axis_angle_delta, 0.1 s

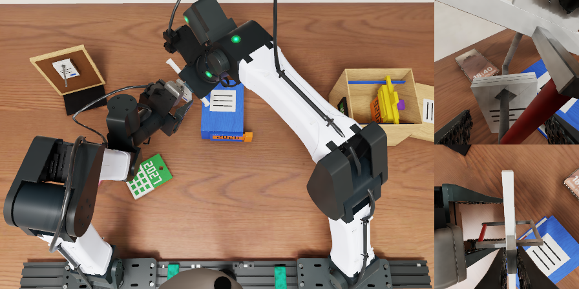R 397 74 195, 24 41 -88, 76 -64 -9, 8. L 400 109 114, 74 -60 -30, -65 -75 -12, 57. Camera 3 20 883, 34 0 -94, 0 -100 0

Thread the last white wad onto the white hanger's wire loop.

right rotation: -0.36 0.54 -0.76 0.1; gripper: 0.0
left position: -3.6 2.5 1.0; rotation: 0.49 -0.51 -0.71 1.2; gripper: 5.8
